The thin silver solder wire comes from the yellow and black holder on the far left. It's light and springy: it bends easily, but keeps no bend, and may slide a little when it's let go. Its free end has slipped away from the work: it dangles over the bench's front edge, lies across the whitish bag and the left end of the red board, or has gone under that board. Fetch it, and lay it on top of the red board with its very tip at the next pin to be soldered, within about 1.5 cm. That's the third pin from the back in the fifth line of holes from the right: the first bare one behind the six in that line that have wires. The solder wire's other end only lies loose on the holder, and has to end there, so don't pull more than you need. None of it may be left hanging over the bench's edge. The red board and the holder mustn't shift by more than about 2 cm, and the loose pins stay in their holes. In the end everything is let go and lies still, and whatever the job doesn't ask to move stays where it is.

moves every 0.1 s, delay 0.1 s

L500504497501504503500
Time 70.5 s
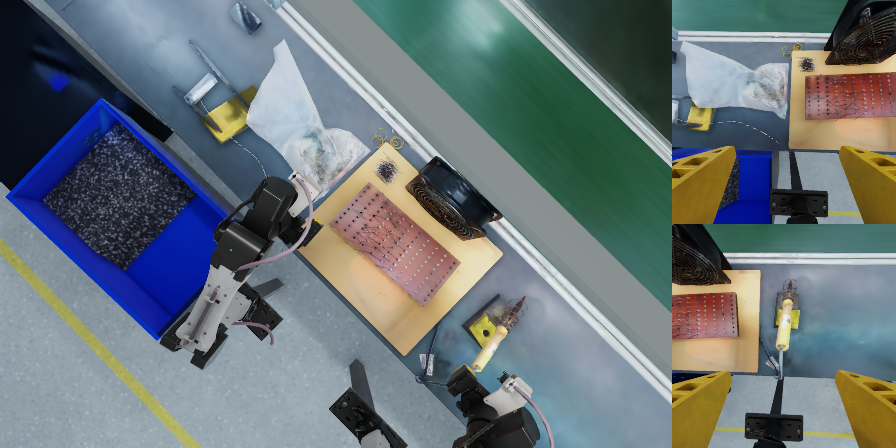C586 R580780185530588536574502433094 L480777278533587536574500433094

L500508494501507506500
L499513490502513511494
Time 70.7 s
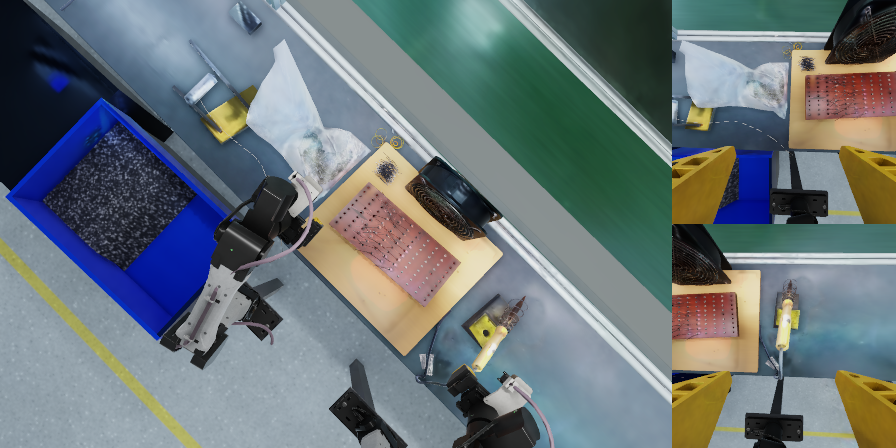C586 R580780185530588536574502433094 L480778278533588535573500432094

L499514486503518515494
L497516484504520517492
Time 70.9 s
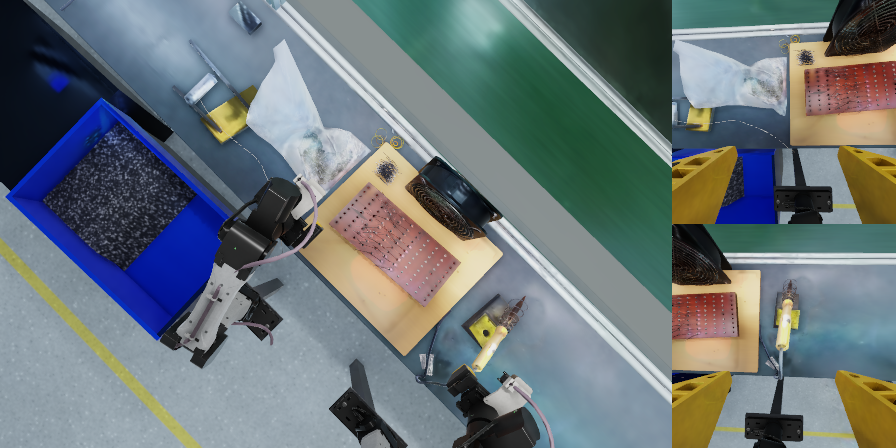C586 R580780185530588536574502433094 L480781276529590532567504426089

L496516485506521517495
L495515485506522517494
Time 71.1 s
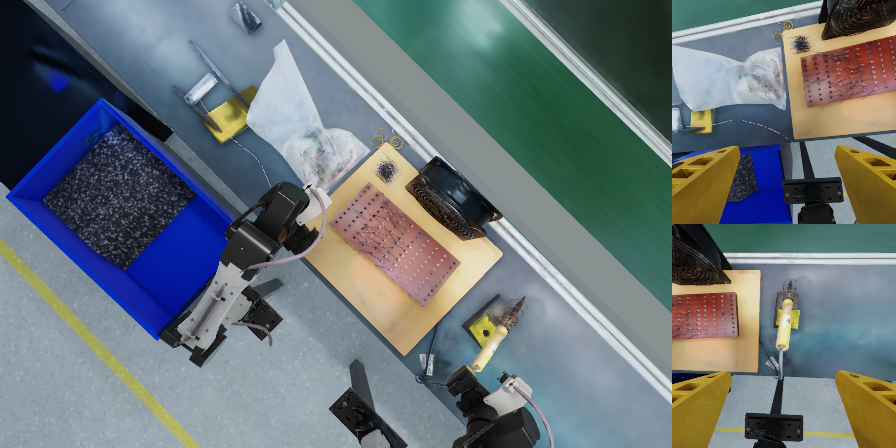C586 R580780185530588536574502433094 L480784274525592529558510419084

L495514485506522517500
L495513486506522518493
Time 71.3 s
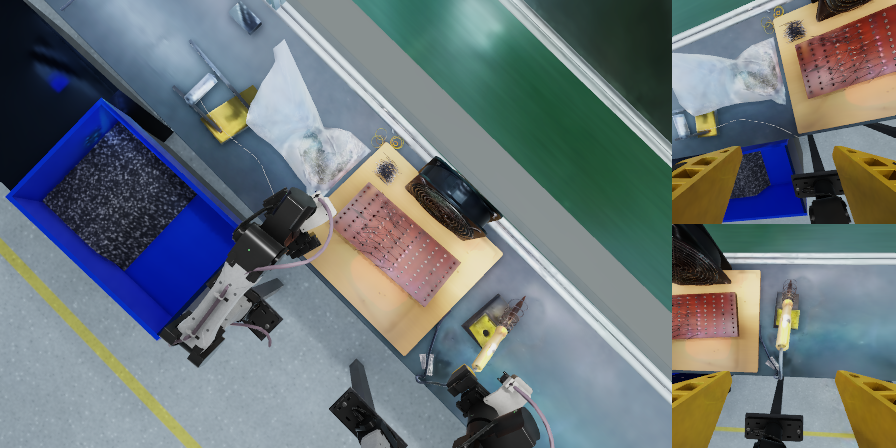C586 R580780185530588536574502433094 L480786272521593528550515415081

L494514486506522518495
L494514486506522518494
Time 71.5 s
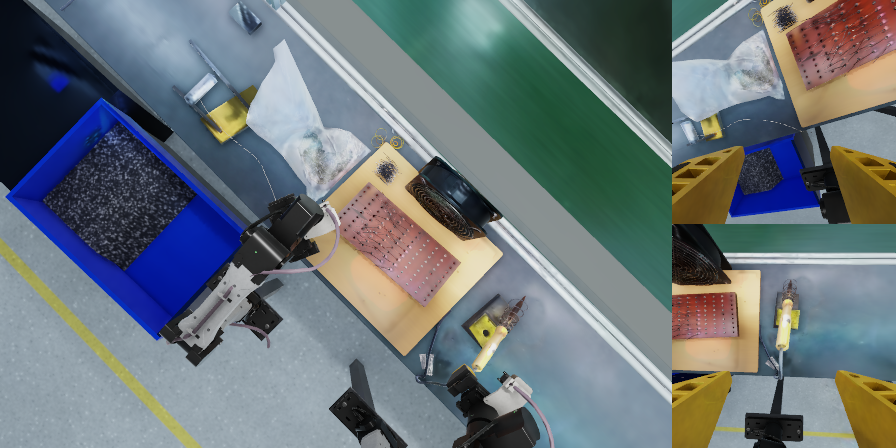C586 R580780185530588536574502433094 L480790269514595527536521409076

L494514486506521517500
L494513487506521517494
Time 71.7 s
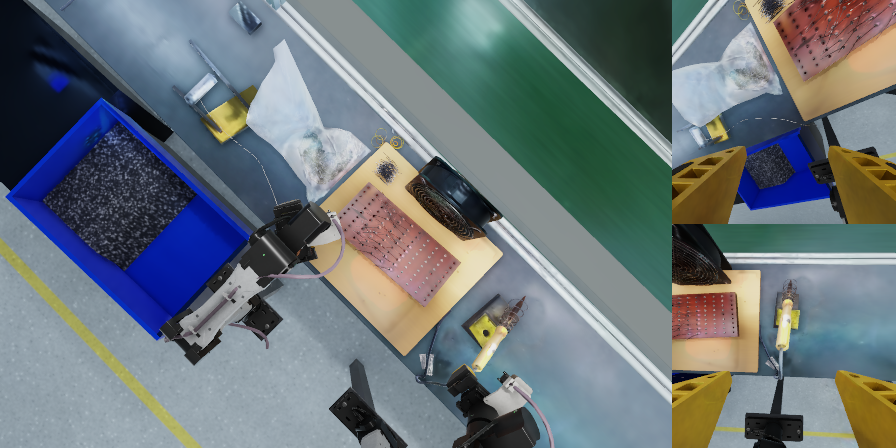C586 R580780185530588536574502433094 L480793266509596527523525406072

L494513488506521517495
L494513488506521517493
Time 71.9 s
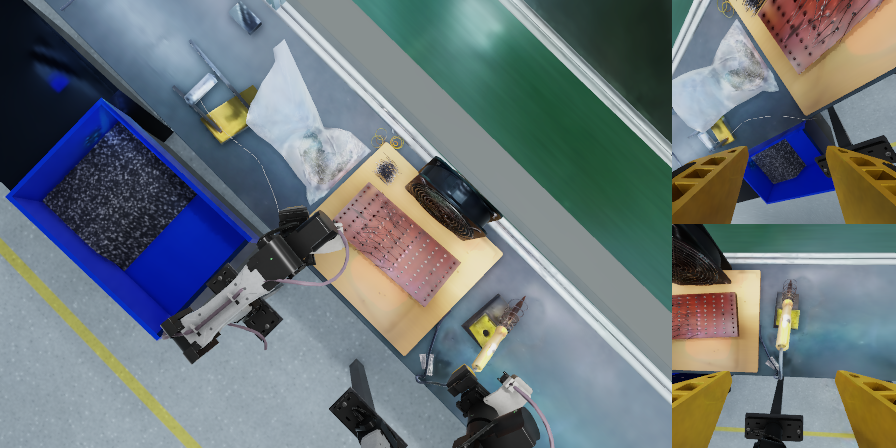C586 R580780185530588536574502433094 L480796264503596528510527404068

L494513488506521517495
L494513488506521517494
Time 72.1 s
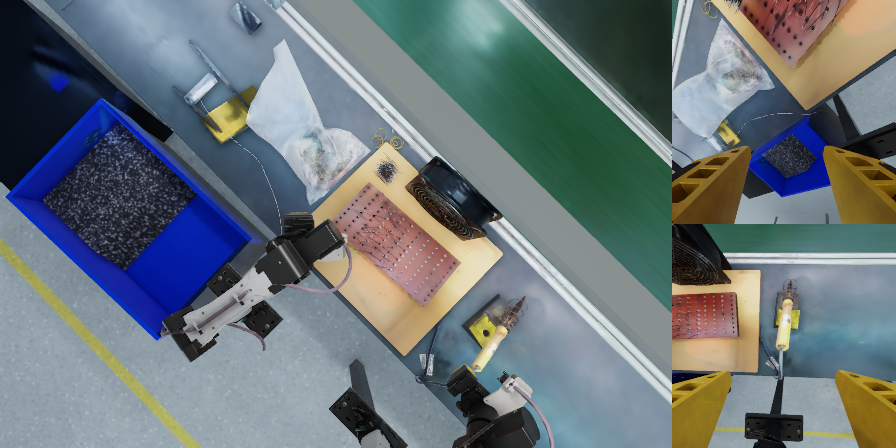C586 R580780185530588536574502433094 L479798262499596529500529404064

L494513488506521517500
L494513489506521517494
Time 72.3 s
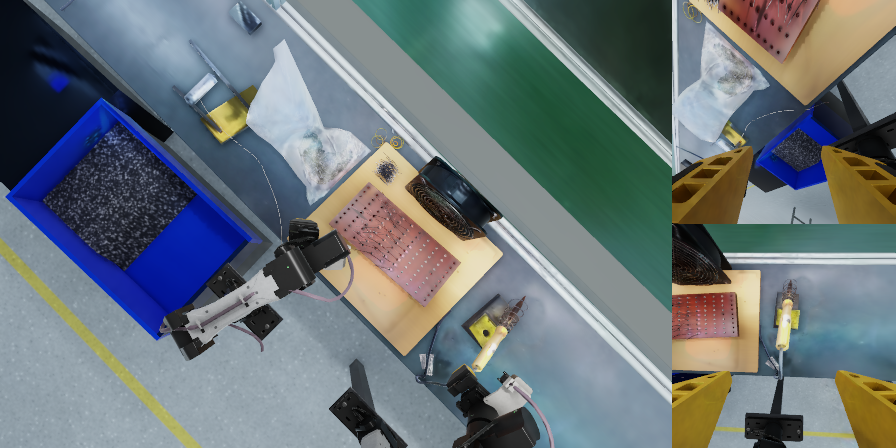C586 R580780185530588536574502433094 L479802259492595531483529406060

L494513489506521517495
L495513490506521517494
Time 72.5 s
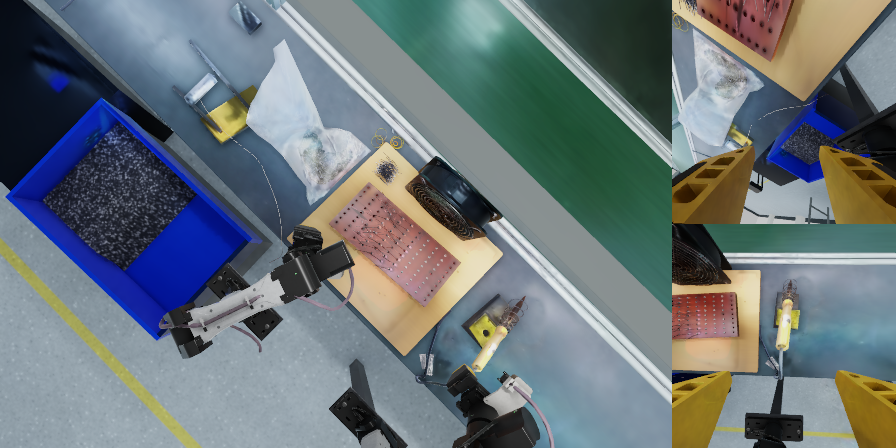C586 R580780185530588536574502433094 L479804257488593534470529409056

L496514490506520516500
L497514491505520517494
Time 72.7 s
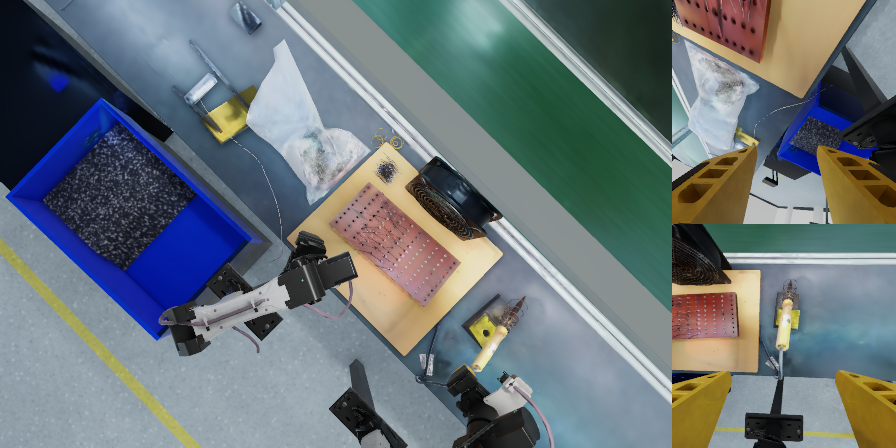C586 R580780185530588536574502433094 L479807255484592537458528414052

L497515491505520518495
L497515490505521518493
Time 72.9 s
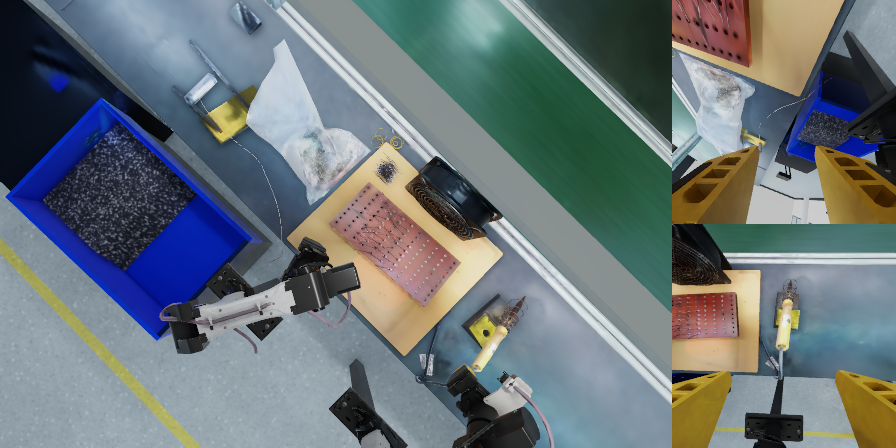C586 R580780185530588536574502433094 L479809253481590540450526417049

L497515490505521518495
L498515490505521517494
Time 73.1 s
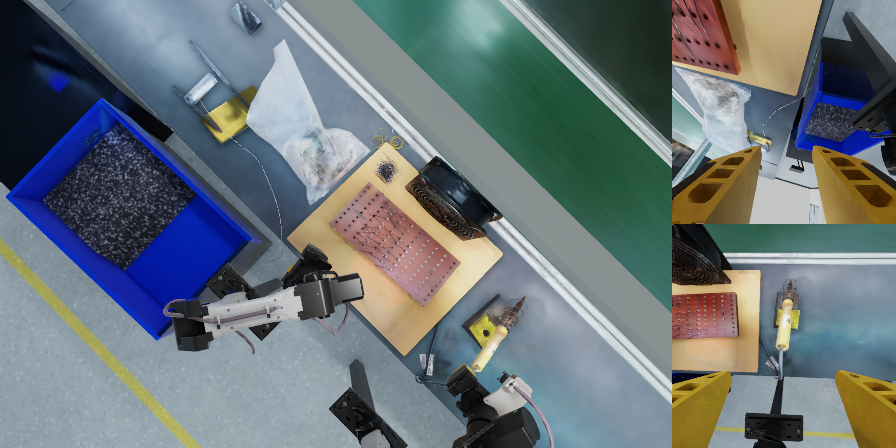C586 R580780185530588536574502433094 L479812250477587544436521426043

L498515491505520517500
L498515490505521517494
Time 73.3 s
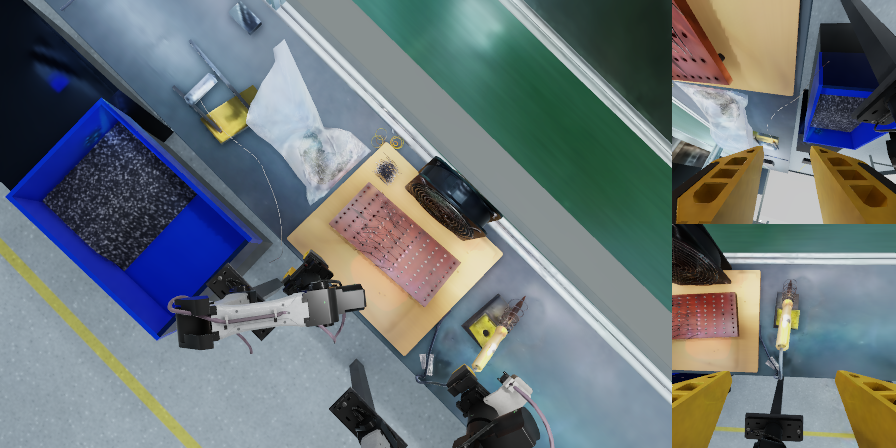C586 R580780185530588536574502433094 L478815248474584548427515433040

L499515490505521517495
L500515490504521517493
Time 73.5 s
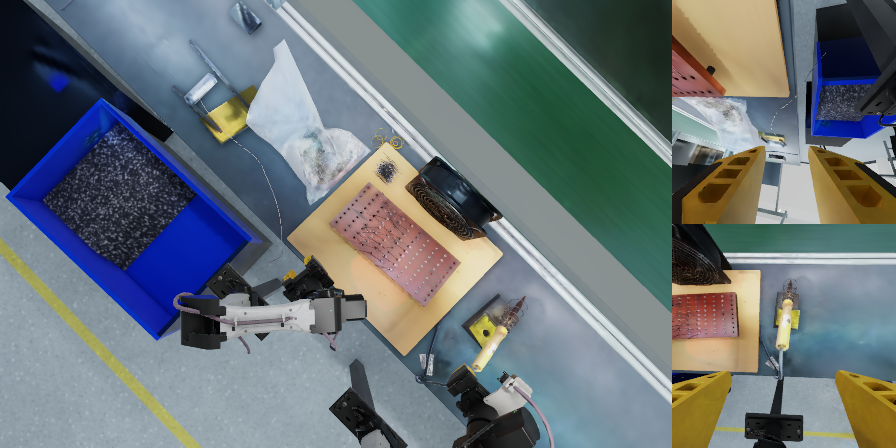C586 R580780185530588536574502433094 L478818246471580552419509442035

L501515491504520517495
L502516491504521516494
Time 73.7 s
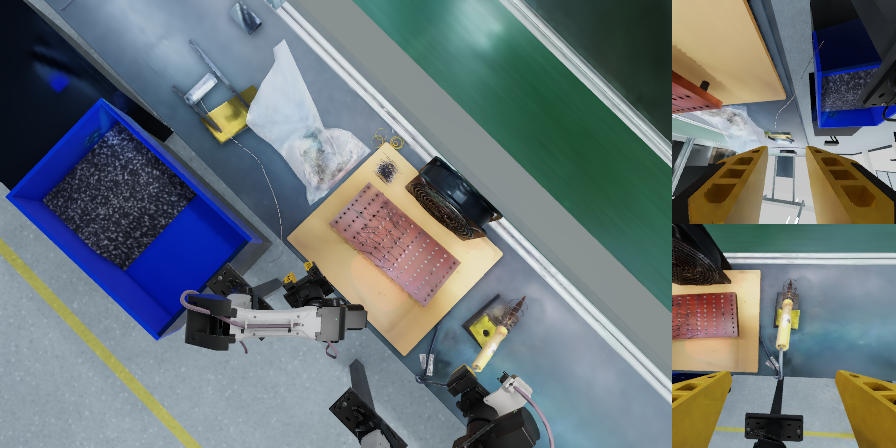C586 R580780185530588536574502433094 L478821244469577556413501451031

L502517491504521516500
L501520491504521516500
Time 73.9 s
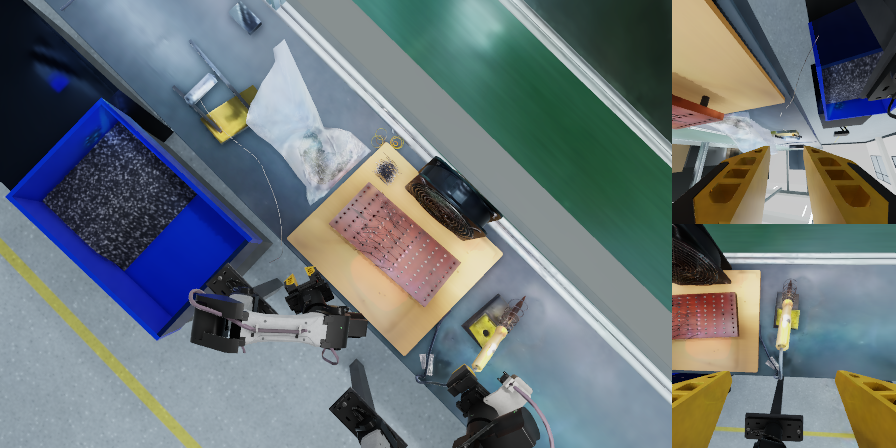C586 R580780185530588536574502433094 L479824242469573561408494460027

L501523491504521517500
L500530492504522517500
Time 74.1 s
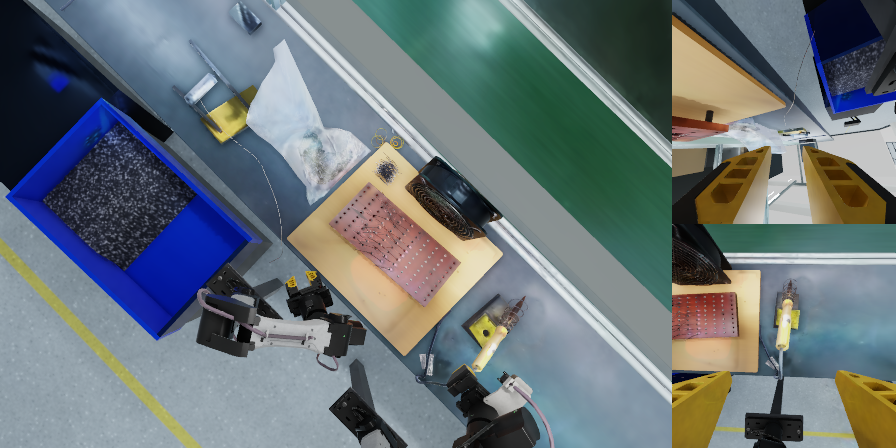C586 R580780185530588536574502433094 L479828240470570565406487470027

L499535494504522517500
L498523497503515513500
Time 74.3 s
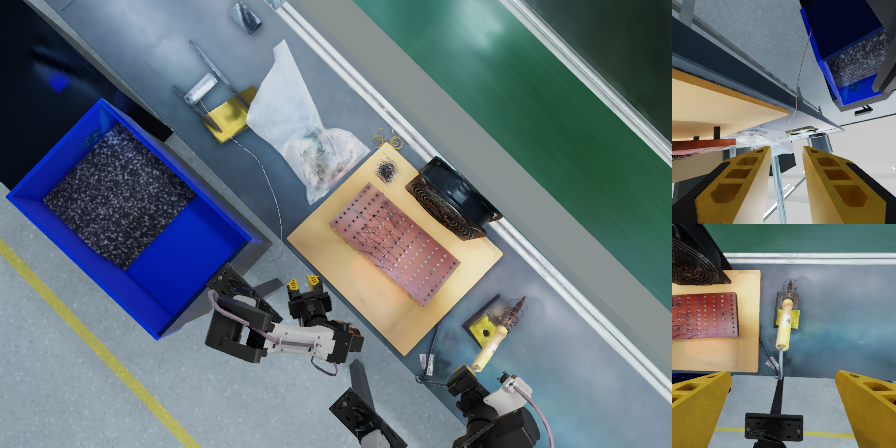C586 R580780185530588536574502433094 L479835238472567569404480480027

L498523499503514513500
L501530498502516512500
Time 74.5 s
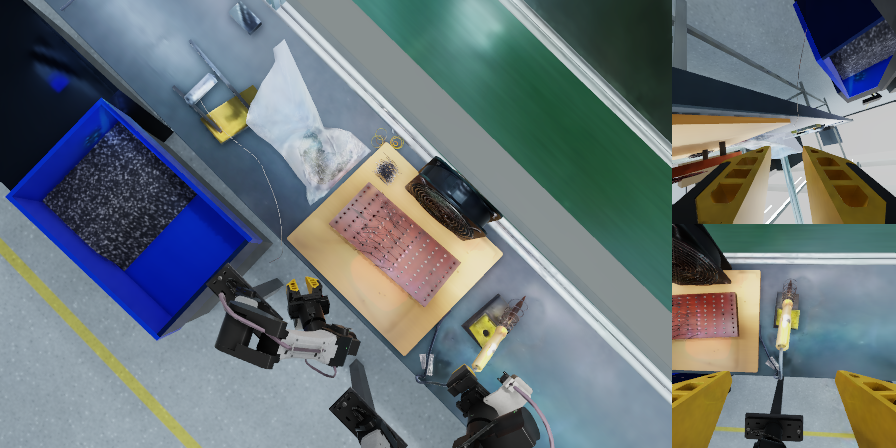C586 R580780185530588536574502433094 L479838238472564571404474485027

L499524499502513511500
L497524501502509508500
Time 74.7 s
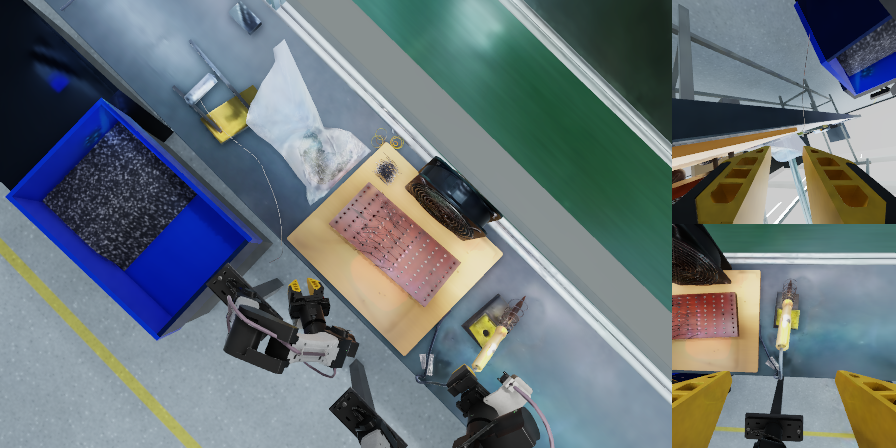C586 R580780185530588536574502433094 L479843237473563573405470491027

L499530502501506503500
L498524502502504503500
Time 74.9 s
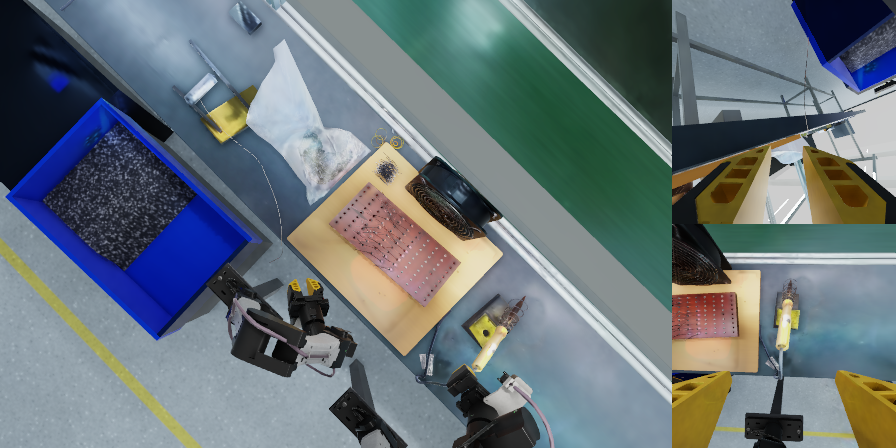C586 R580780185530588536574502433094 L479850237475563574405469494027

L495524504502503504500
L497527504501503502500
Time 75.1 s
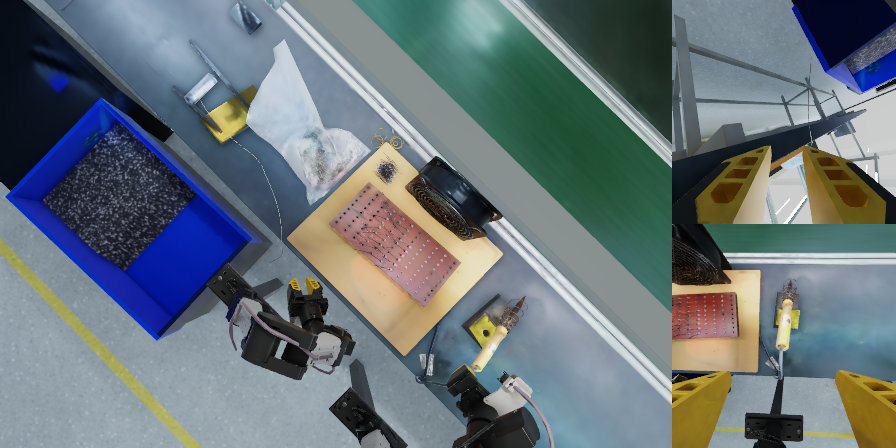C586 R580780185530588536574502433094 L478854238474562574405468494027

L496523504502503503500
L491515509502503504500
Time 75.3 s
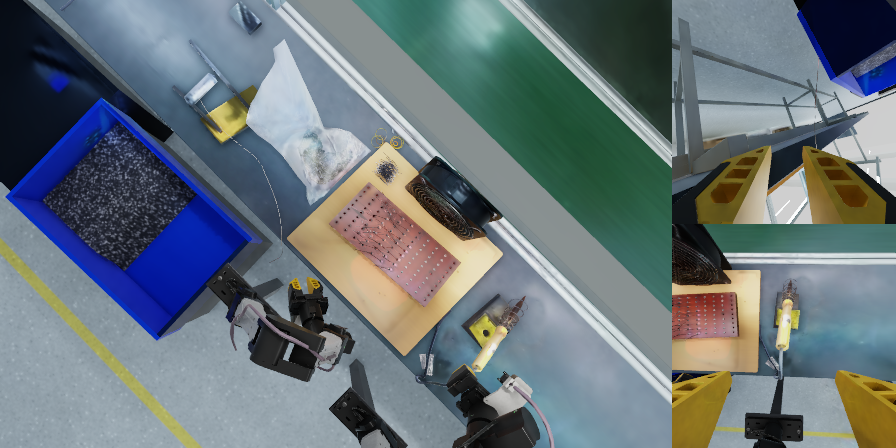C586 R580780185530588536574502433094 L478859238474562574406467494027

L490512512502503502500
L489509513502503502500
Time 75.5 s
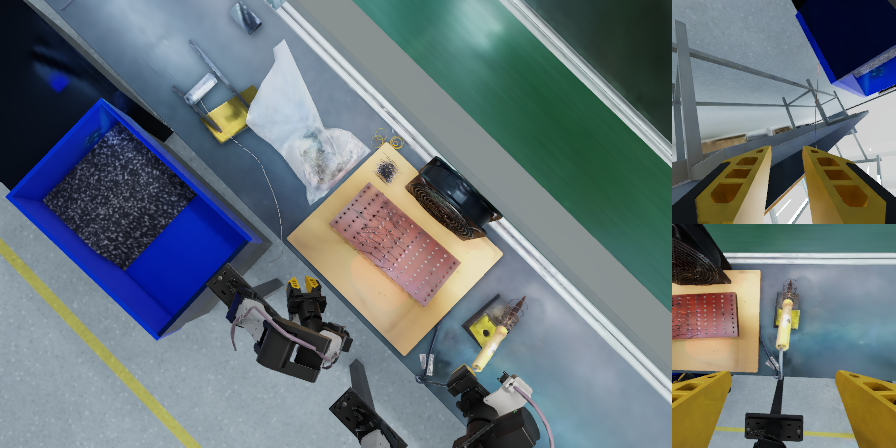C586 R580780185530588536574502433094 L476862239476562574405468496027

L489506513502502503500
L491503512501502503500
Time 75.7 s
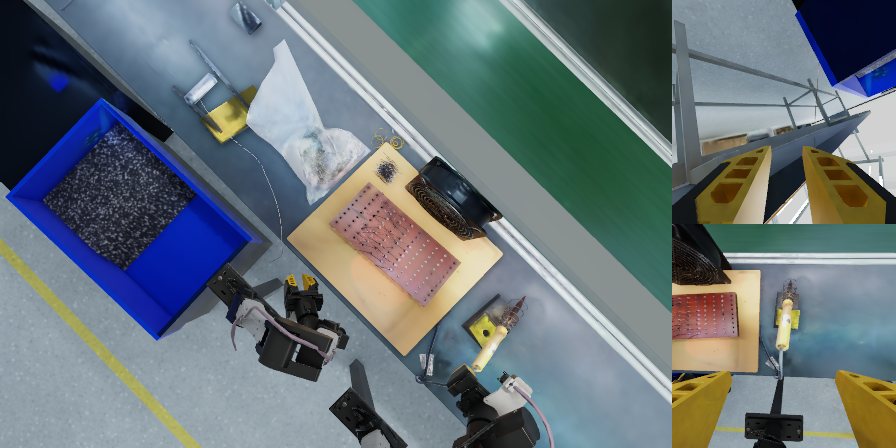C586 R580780185530588536574502433094 L474863240475562575405468496027

L493502511501502503500
L493501511501502503500
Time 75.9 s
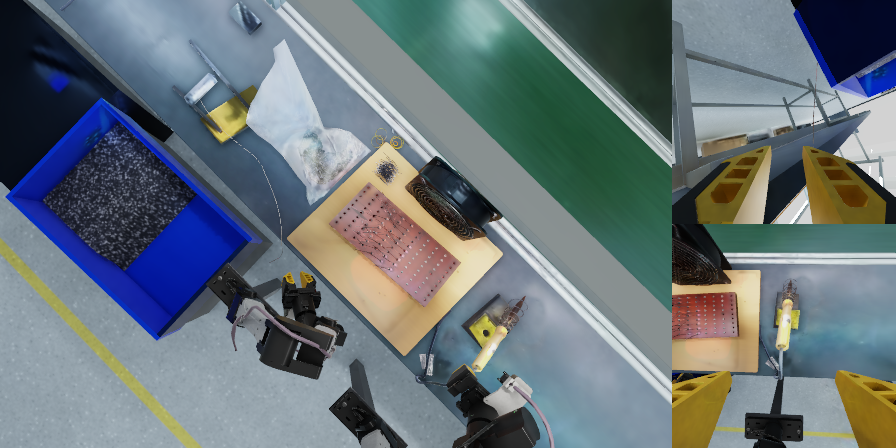C586 R580780185530588536574502433094 L473864242475562575406467496027

L495501510
L495501509
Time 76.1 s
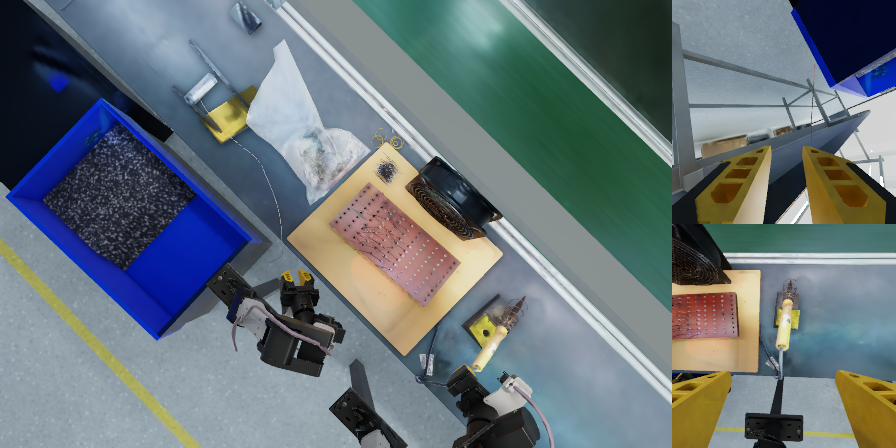C586 R580780185530588536574502433094 L472865243475562574406466496027

L495501509
L497500507
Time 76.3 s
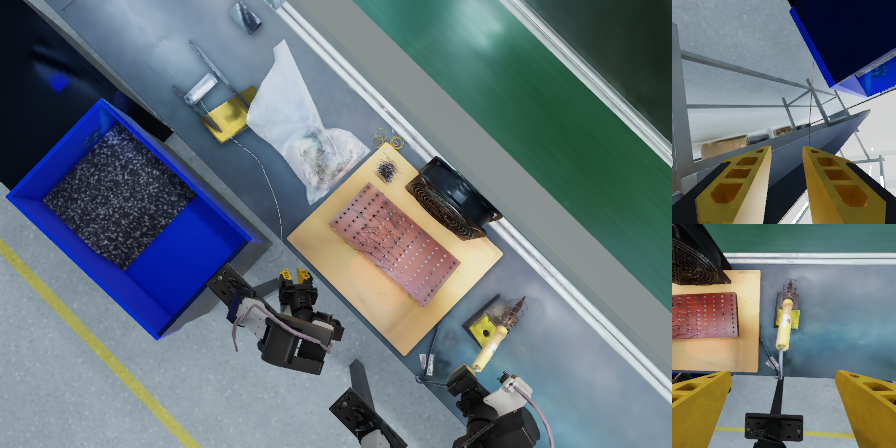C586 R580780185530588536574502433094 L471865244475562574406467496027

L498498505
L501498504
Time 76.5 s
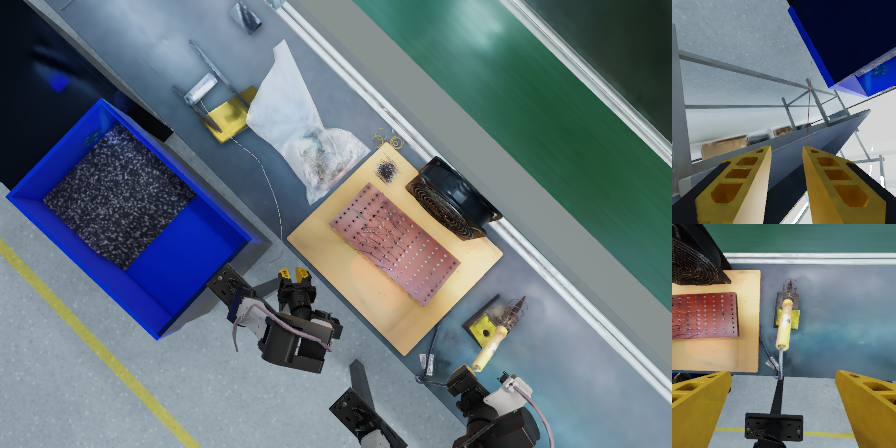C586 R580780185530588536574502433094 L470865244475562575406466496027

L501498503
L501498503
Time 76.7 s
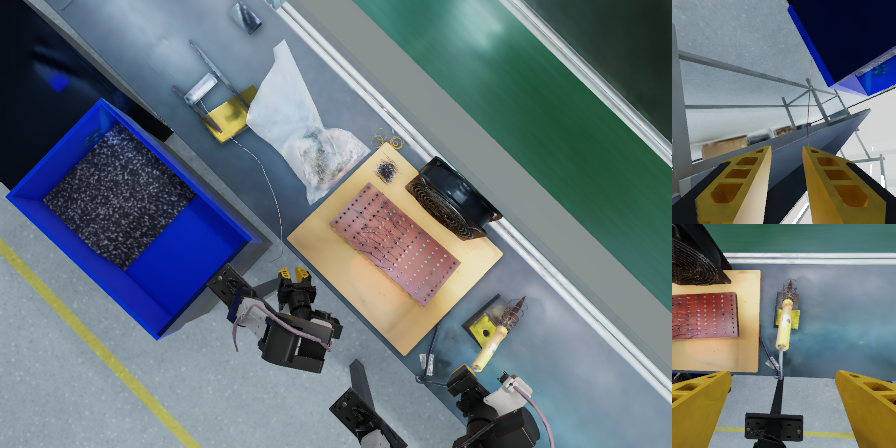C586 R580780185530588536574502433094 L470865245475561575406466496027

L501499503
L501499502
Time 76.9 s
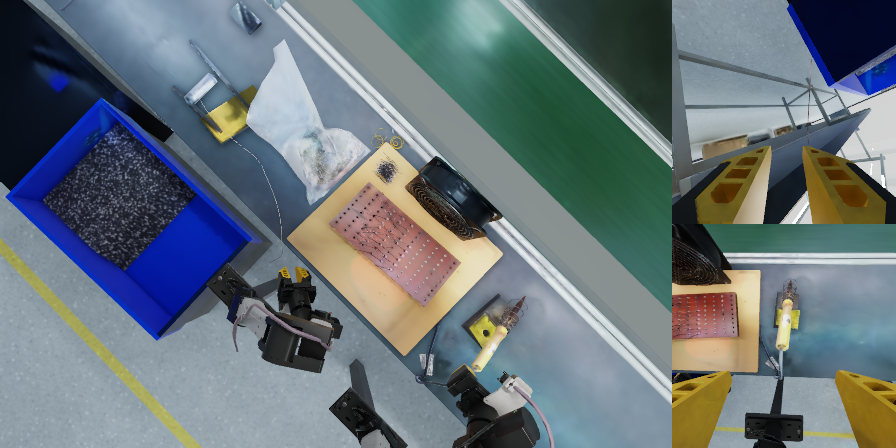C586 R580780185530588536574502433094 L470865245475561575406465497027

hold
hold
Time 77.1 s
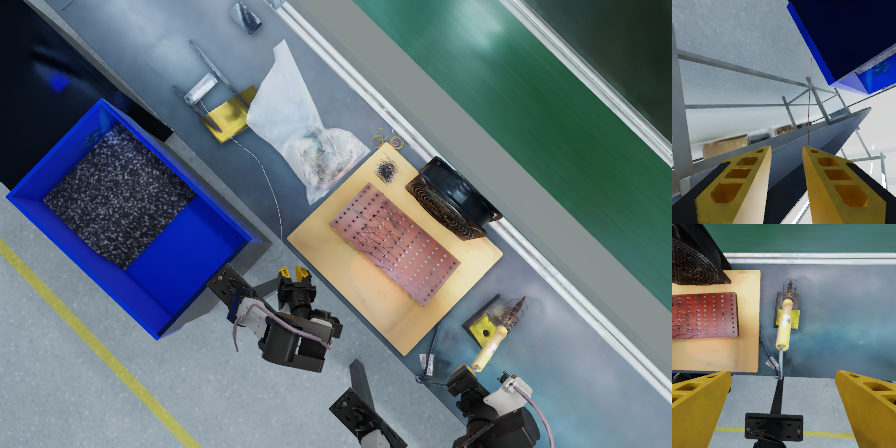C586 R580780185530588536574502433094 L470865245475561575406465497027

hold
hold
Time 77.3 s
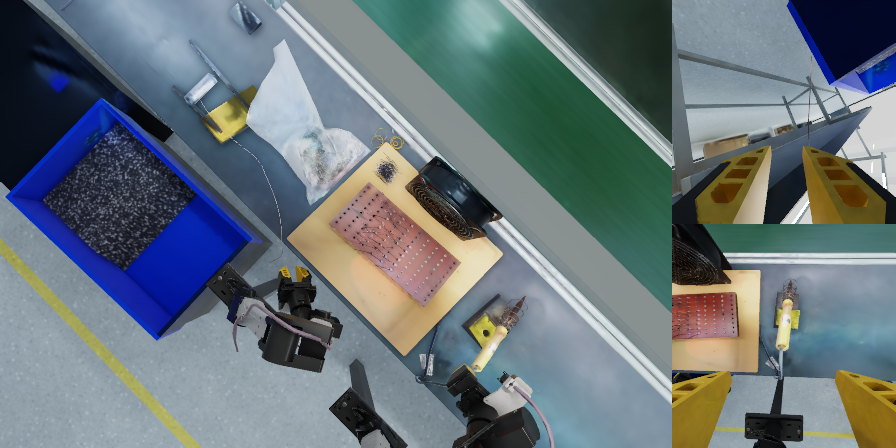C586 R580780185530588536574502433094 L471865245475561576406465497027

L496499503
L492499507
L488497511
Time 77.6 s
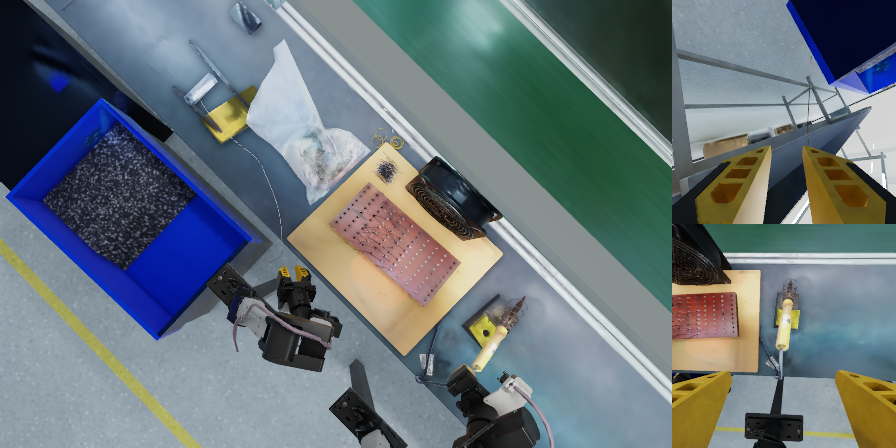C586 R580780185530588536574502433094 L469865246474560575407465497027

L489496511
L491496510
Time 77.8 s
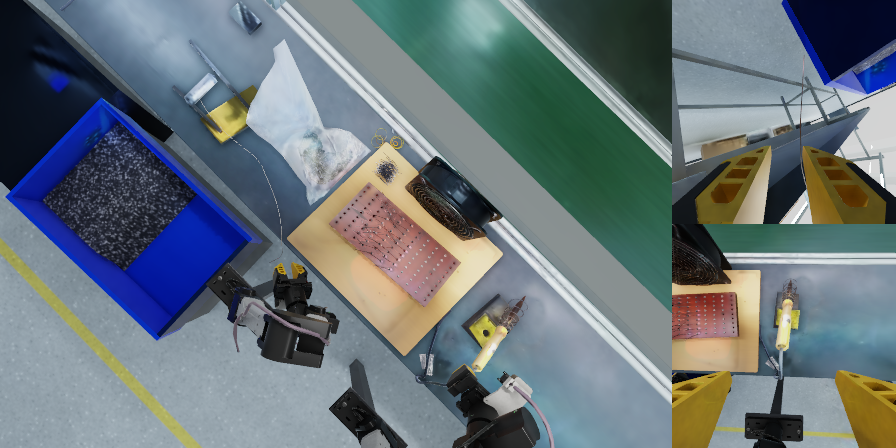C586 R580780185530588536574502433094 L467865248474561575406465496027

L493498509
L496500508
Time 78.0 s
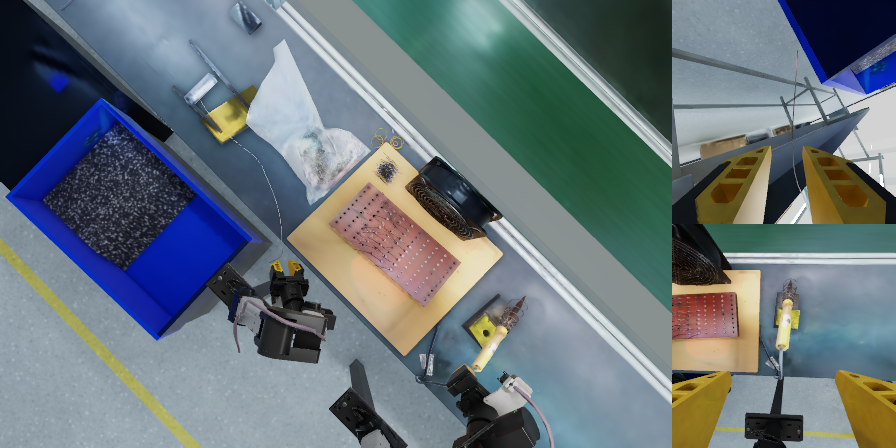C586 R580780185530588536574502433094 L465864250474561575406465496027

L497501507
L499500505
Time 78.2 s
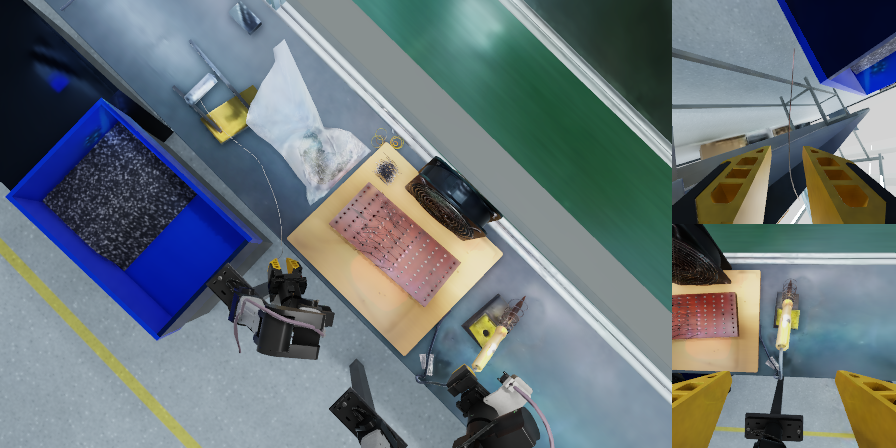C586 R580780185530588536574502433094 L464865251474561575406465496027

L499501505
L500502505
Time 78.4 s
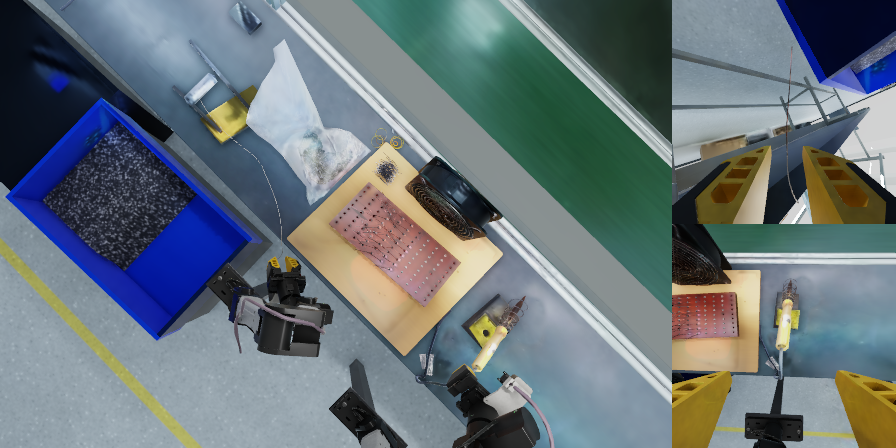C586 R580780185530588536574502433094 L463865252474561575406465496027

L499503506
L499502505
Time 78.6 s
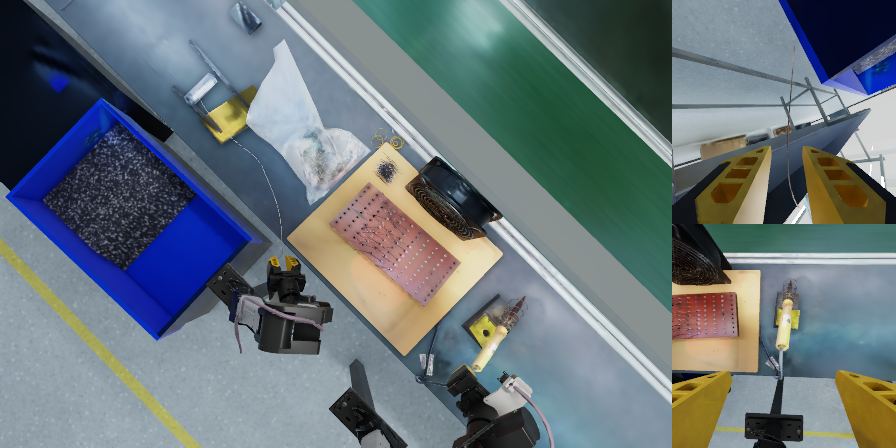C586 R580780185530588536574502433094 L463866253475561575406466496027

L498500503
hold
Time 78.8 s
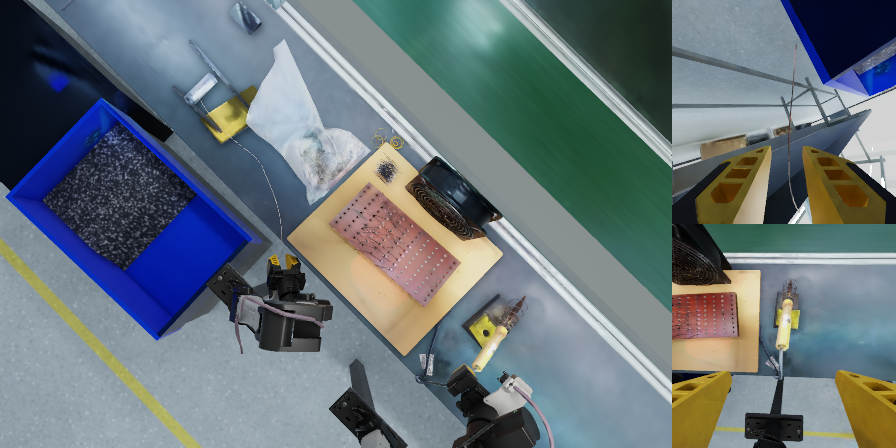C586 R580780185530588536574502433094 L463866253475561575406466497027

hold
hold
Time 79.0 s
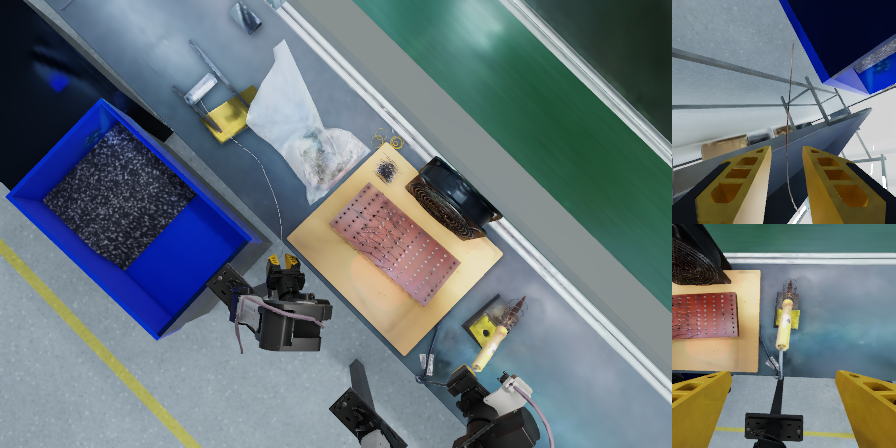C586 R580780185530588536574502433094 L463866253475561575406465497027

hold
L500501501
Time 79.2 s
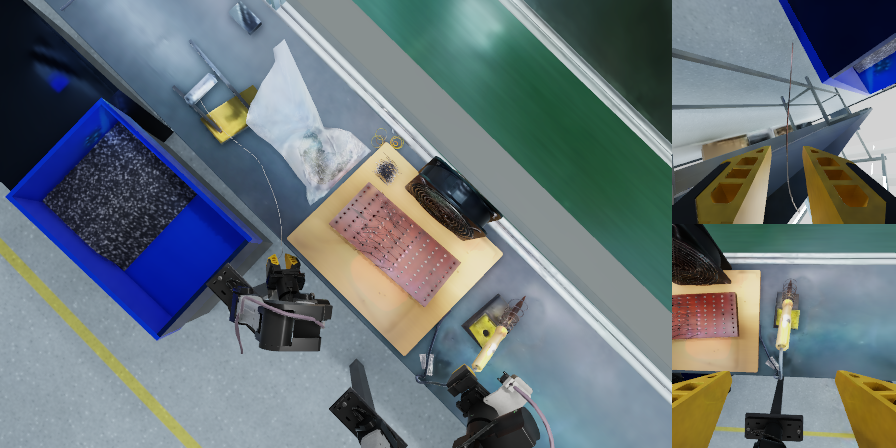C586 R580780185530588536574502433094 L463866253475561575406465497027

L500502502
L499502502501500500473
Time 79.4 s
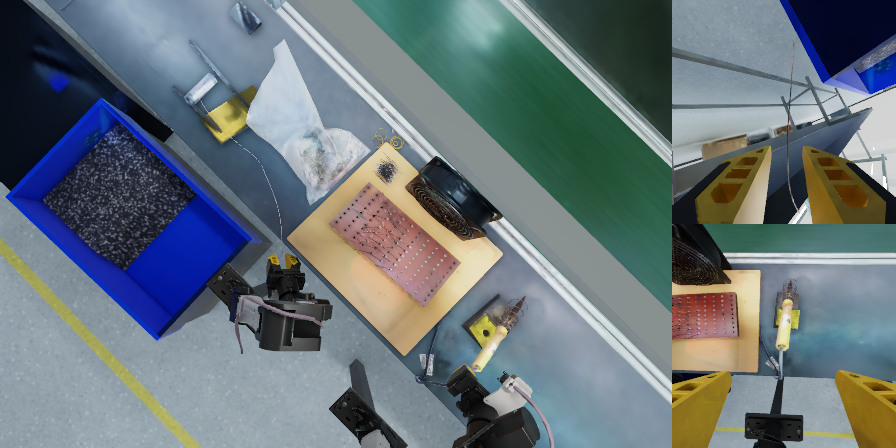C586 R580780185530588536574502433094 L463866254475561575406466497027

L498501501501500501473
L498500501500500501493
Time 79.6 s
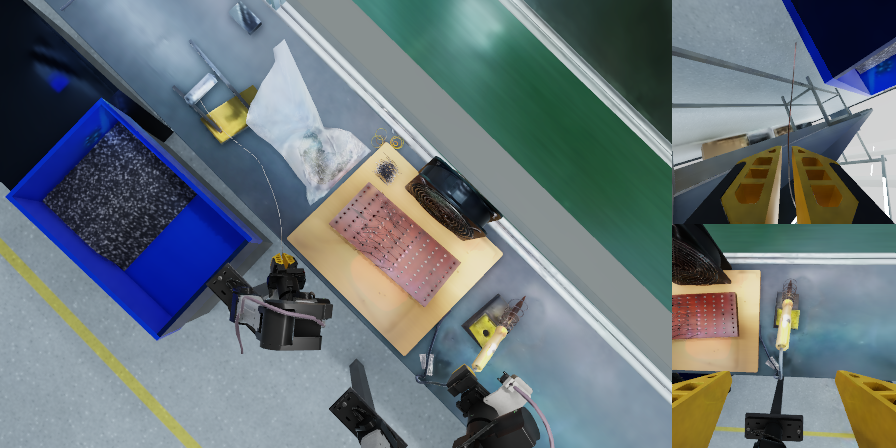C586 R580780185530588536574502433094 L463866254475561576406466497001

hold
hold
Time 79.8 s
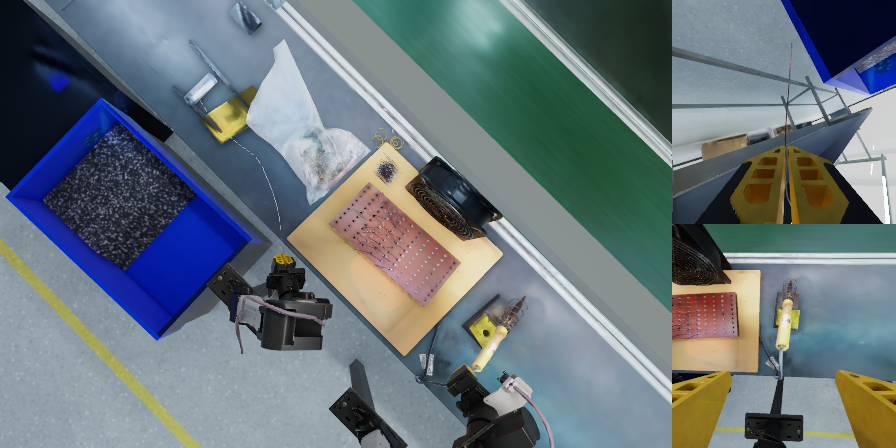C586 R580780185530588536574502433094 L463866254475561575406466497001

hold
L504494495499499499500
